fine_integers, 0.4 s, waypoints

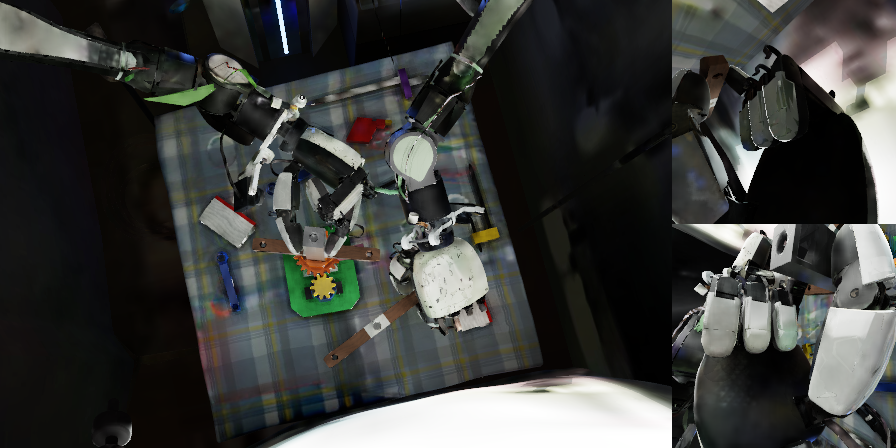R 502 -42 157, 71 -23 -66, -32 -95 -2, 24, tips 39 99 71, 40 48 77, 22 77 8, 37 76 -6, 51 75 -20. L 591 78 59, 29 -64 -71, 91 42 -1, 16, tips 45 -89 66, 42 -45 68, 27 -70 9, 41 -69 -5, 55 -66 -17. Camera 666 -52 1104, -19 5 -98, 23 97 0
50163,-4245,15678,27222,-4621,12307,2365,3920,9878,7109,4050,4842,7715,2176,7736,752,3742,7588,-552,5115,7499,-1957,59130,7799,5888,13076,20506,-5438,1618,4505,-8916,6577,4228,-4526,6794,2661,-7010,860,4114,-6861,-494,5500,-6619,-1737

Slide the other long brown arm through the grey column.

50342,-4534,15872,27104,-4756,12388,954,3925,9998,7124,4049,4800,7729,2175,7736,752,3742,7588,-553,5115,7499,-1958,59325,7753,6088,13024,20398,-5349,0,4506,-8928,6580,4230,-4439,6824,2663,-7010,862,4114,-6861,-494,5500,-6619,-1737
